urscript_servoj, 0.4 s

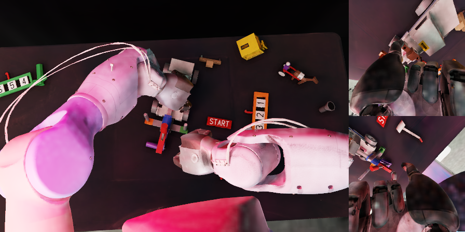R joints 108 -48 -27 129 -125 22 2, 294 -37 172, 24 -7 -97, -39 -92 -3, 28, tips -52 -70 199, -48 -106 199, -28 -75 101, -8 -76 93, 11 -84 84. L joints 105 -3 -55 57 -126 -47 33, 484 -1 78, 35 -7 -93, -36 -93 -6, 65, tips -56 58 198, -56 138 198, -28 79 97, -7 80 91, 12 87 82. Camera 240 24 946, 20 -2 -98, -11 -99 0
servoj([1.8791, -0.8359, -0.4728, 2.2577, -2.1782, 0.3758, 0.0353]) # right
rq_move(179) # right
set_thumb([-0.052, -0.070, 0.199]) # right
set_index([-0.048, -0.106, 0.199]) # right
set_middle([-0.028, -0.075, 0.101]) # right
set_ring([-0.008, -0.076, 0.093]) # right
set_little([0.011, -0.084, 0.084]) # right
servoj([1.8265, -0.0515, -0.9634, 0.9887, -2.1973, -0.8174, 0.5776]) # left
rq_move(85) # left
set_thumb([-0.056, 0.058, 0.198]) # left
set_index([-0.056, 0.138, 0.198]) # left
set_middle([-0.028, 0.079, 0.097]) # left
set_ring([-0.007, 0.080, 0.091]) # left
set_little([0.012, 0.087, 0.082]) # left

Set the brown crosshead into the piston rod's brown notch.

rq_move(175) # right
set_thumb([-0.052, -0.071, 0.199]) # right
set_index([-0.047, -0.106, 0.199]) # right
servoj([1.8094, -0.0455, -0.9655, 0.9678, -2.2013, -0.8241, 0.5734]) # left
rq_move(194) # left
set_middle([-0.028, 0.079, 0.096]) # left
